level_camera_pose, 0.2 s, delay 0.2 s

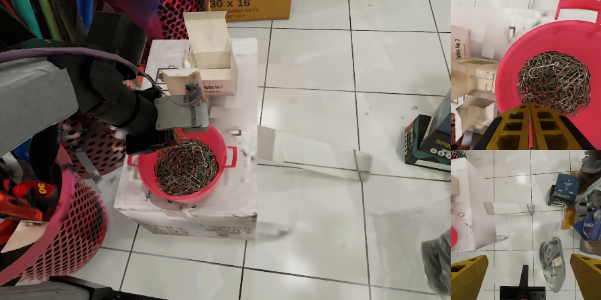R 303 238 164, 5 89 46, 99 1 -15, 94. L -130 438 261, 28 94 20, 11 17 -98, 0. Camera 547, -7 88 46, 100 8 0
R576559291505589546599501485094 L467609315528594520511517402000

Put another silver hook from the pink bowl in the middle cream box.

L468608316529593522511519402000
